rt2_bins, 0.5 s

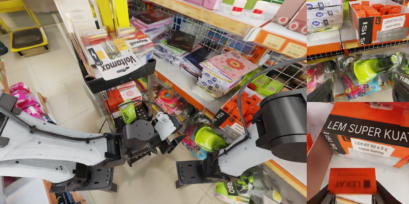R 10 -560 156, 64 -45 -62, -62 -78 -8, 39. L 119 -120 130, 42 -87 -26, -90 -43 -1, 66. Camera -83 -7 546, 62 -6 -78, -5 -100 3

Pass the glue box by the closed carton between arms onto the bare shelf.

0 147 157 152 119 128 142 168 128 128 128 128 128 128 85
